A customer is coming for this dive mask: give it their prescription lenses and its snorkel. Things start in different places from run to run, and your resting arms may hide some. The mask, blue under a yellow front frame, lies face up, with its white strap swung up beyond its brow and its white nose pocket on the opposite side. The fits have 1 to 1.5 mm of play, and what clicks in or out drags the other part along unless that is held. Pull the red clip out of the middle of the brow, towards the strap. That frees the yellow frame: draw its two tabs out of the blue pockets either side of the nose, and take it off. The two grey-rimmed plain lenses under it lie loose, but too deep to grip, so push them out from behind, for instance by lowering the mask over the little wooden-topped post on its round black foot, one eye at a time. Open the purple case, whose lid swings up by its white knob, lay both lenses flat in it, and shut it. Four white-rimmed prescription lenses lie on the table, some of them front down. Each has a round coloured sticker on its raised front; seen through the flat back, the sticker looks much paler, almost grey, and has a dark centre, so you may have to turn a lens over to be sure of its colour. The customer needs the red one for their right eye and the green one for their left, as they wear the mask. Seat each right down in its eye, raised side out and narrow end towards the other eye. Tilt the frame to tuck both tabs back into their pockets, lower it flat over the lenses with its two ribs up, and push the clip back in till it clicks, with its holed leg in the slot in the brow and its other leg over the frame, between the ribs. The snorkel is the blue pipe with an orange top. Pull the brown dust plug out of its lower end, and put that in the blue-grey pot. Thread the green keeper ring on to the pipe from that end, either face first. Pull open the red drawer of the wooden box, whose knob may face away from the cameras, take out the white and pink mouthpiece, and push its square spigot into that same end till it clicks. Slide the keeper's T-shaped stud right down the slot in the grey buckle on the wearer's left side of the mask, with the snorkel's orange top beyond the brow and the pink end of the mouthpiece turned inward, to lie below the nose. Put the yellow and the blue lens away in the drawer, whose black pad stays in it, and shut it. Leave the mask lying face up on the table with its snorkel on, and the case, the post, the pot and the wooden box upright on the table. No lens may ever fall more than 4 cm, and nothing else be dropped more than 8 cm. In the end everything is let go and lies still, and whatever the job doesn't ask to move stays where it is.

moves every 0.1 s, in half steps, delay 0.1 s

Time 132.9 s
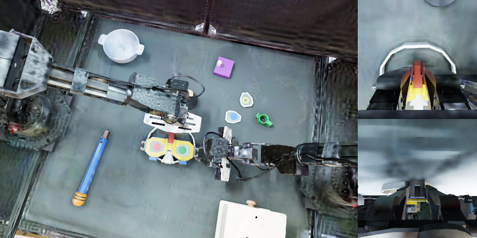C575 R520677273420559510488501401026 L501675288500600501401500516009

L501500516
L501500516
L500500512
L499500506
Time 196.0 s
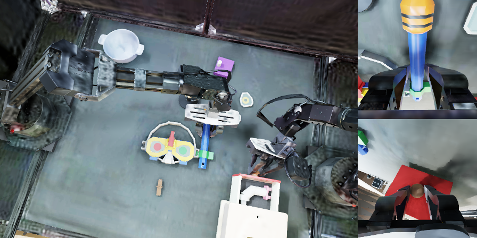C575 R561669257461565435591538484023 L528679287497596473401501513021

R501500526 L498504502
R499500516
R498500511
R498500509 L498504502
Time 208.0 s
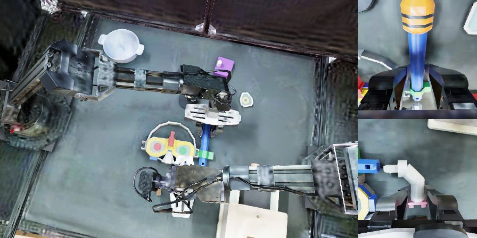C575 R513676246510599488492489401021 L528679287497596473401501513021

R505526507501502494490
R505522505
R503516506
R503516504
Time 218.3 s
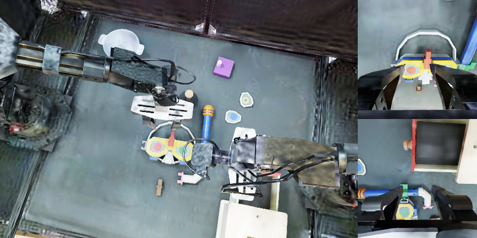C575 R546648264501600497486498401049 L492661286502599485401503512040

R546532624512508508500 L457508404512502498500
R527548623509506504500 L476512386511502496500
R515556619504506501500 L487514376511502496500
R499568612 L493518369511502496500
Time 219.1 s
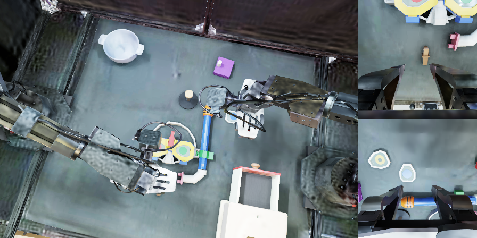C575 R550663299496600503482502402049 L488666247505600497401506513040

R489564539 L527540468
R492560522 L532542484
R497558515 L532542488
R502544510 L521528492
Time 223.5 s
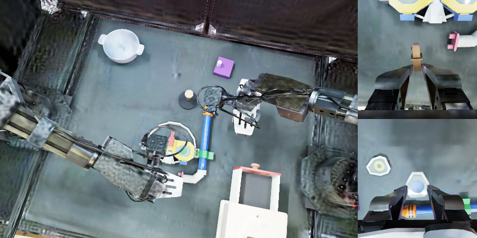C575 R552660293503600499481500402034 L488663254501600500401500513011

R498398372501498504490 L459444650
R502424363 L455458651
R508444360 L453466649
R507466368 L453472651
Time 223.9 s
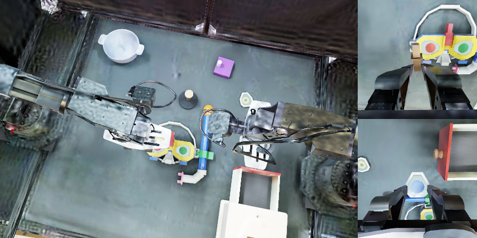C575 R551646270502600500481500402034 L480654282501600500401501513011

R508480380 L454478653
R506504401 L454484653
R505516418 L454488653
R499532453 L453492651
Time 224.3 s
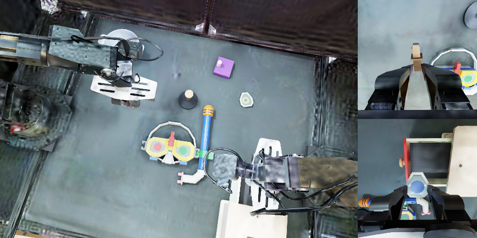C575 R553645252502600500482501402034 L473651306502600500401502513011

R496540480 L454496653500500502490
R496530499 L455500651
R496516503 L457504651
R497506505 L468508642
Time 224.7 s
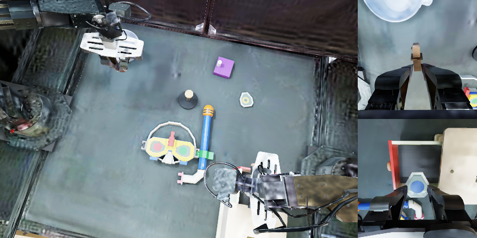C575 R553650248501600501483501401034 L462651336500600500401500514011

R497504505 L472514632
R497504505 L481524605
R497504505 L488534588
R496502503 L500544553
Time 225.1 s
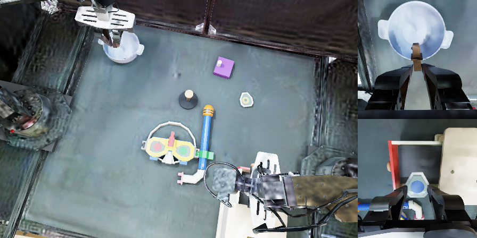C575 R553650248501600501483501401034 L456655353500600500401500513011

L507548527
L510532510
L505516503
L504506501
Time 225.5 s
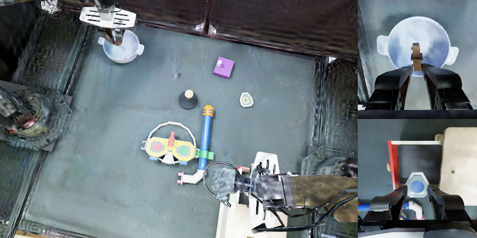C575 R553651248502600501483501402034 L456661358501600501401501512011

L505504503
L505502503
L505502503
L505500503
L505500503
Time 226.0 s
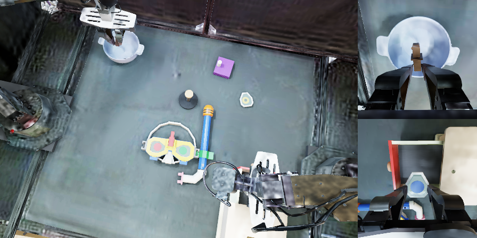C575 R553651248502600501482501402034 L456662358500600501401500513011

L504500501
L504498501
L504498501
L504498501
hold
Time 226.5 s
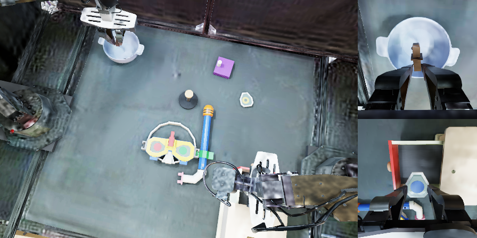C575 R553651248502600501482501402034 L456662358500600501401500513011

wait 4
R500518500 L500520500
R502538500498498500490 L500542498
R502552500 L497558496
R506558501 L495564493
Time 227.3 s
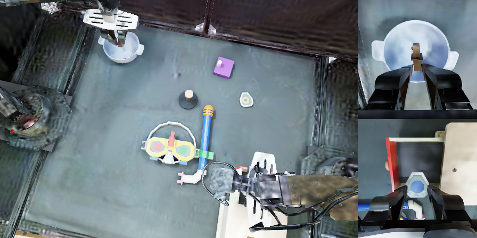C575 R552655248500600500482500402034 L458667359501600502401501513011

R508552500 L493564493
R510546498 L490566492
R512546500 L490544492
R515548501501500494490 L492522491
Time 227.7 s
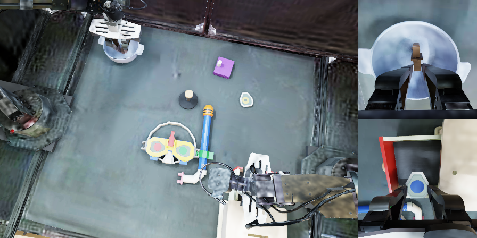C575 R550659248496600500482499402034 L458677359501600502401501513011

R520544498500500492490 L493508493
R524540497500498488490 L491508494
R526538499500498488490 L491506494
R526536497500498488490 L491506494
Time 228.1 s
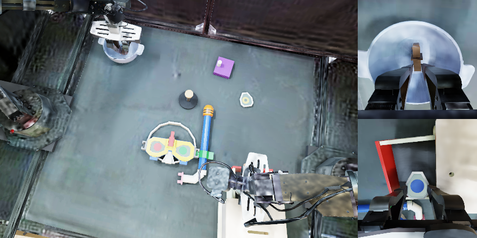C575 R549660248495600500482499402034 L458677359501600502401501514011

R526536497502498487490 L493504495
R524534496500498488490 L497502496
R516520499500498492490
R514514497501498494490
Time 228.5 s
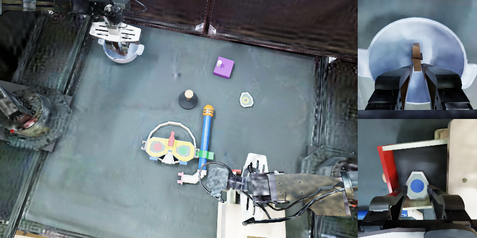C575 R551663248498600500482500402034 L457678359501600501401500514011

R516514497501498494490
R516514497
R516514497499500494490
R516514497499498494514 L500500498500500498520
R516514497501498494506 L500500500500500498520
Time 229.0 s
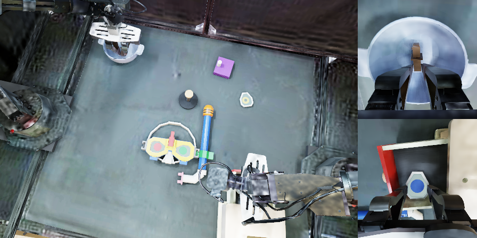C575 R551663248499600500482500402034 L457678358501600501401500513014

R516514497501498494500 L500500500500500500516
R510506498
R506478497 L500474500
R502452500 L500450502
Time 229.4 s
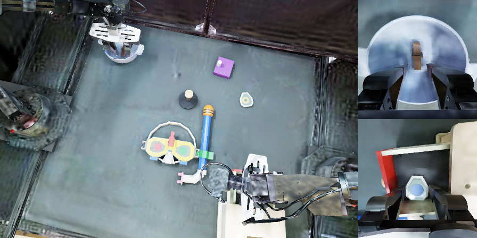C575 R553665248502600500482501402040 L457678358500600500401500513029

R500414510498508502500 L498408502
R494386522499514506500 L498380502
R498408578500544508500 L467370486
R506442629501570508500 L438374471
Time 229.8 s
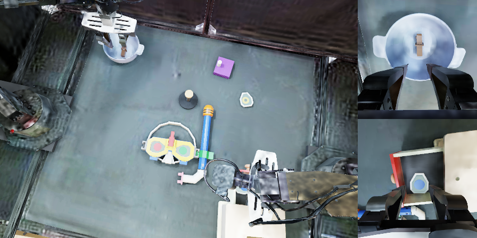C575 R554651252503600500474501403040 L454660356500600500401500514029

R513478664501584508514 L413404460
R514496670502582510514 L397436452
R514514668504578509509 L406476455
R513530664503576507500 L417500461
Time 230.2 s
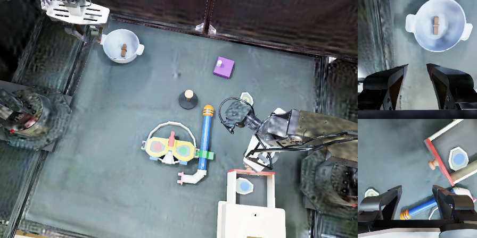C575 R558651280501600500431500428053 L439646349501600502401501514029

R511544657503572506500 L451510477
R510552649503570507500 L476508490
R506558627503560507500 L492506500
R505562611503552506500 L496504501
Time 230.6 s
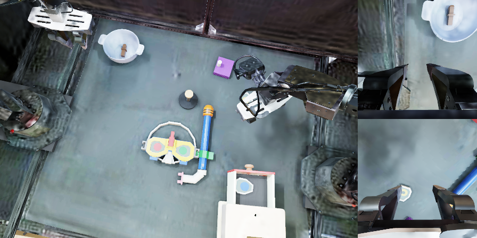C575 R561660302500600500409500459053 L433647345501600502401501514029

R500560586503540506500 L496504503
R499558567503532506500 L498504500
R497546547505522505500 L498504502
R496538533505514505500
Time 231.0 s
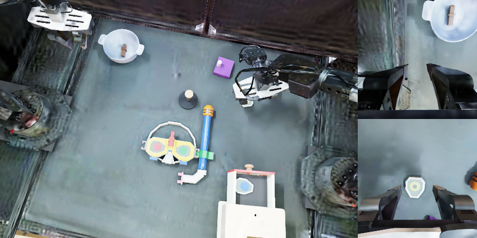C575 R563674316499600501402499482053 L433647345501600502401501514029

R496518521505508503500
R499504515
R500496510
R500494510
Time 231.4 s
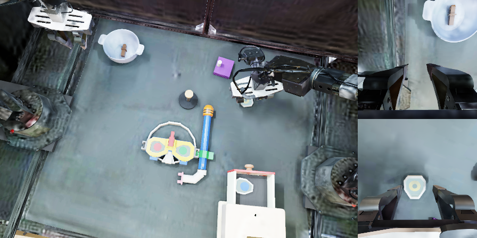C575 R562677317498600502401498485053 L432647346501600501401501514029

R500492510
R500494510
R500494508
R499494506
R497494505
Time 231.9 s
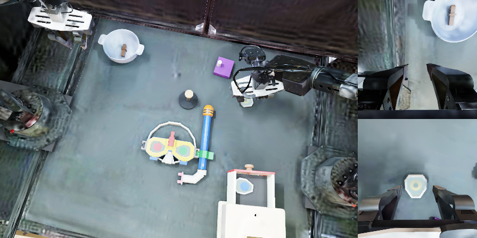C575 R562677318498600502401498486053 L432647346501600501401501514029

R497494505
R496494503
R496496503
R498496502
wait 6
